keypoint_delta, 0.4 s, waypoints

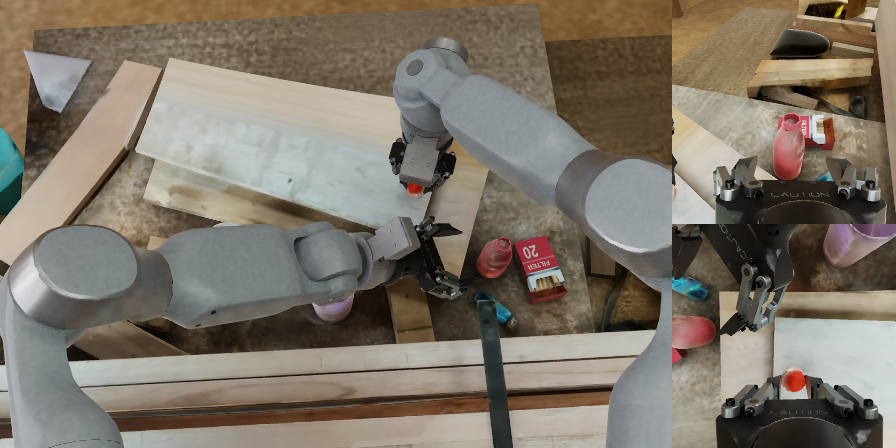R 123 1174 494, 0 100 -1, -96 1 29, 27. L 196 1180 386, 73 64 24, 32 0 -95, 76. Camera 1297, 0 94 35, 100 0 0

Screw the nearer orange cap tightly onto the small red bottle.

R532445498472500521523499485 L499500501497501503502501495
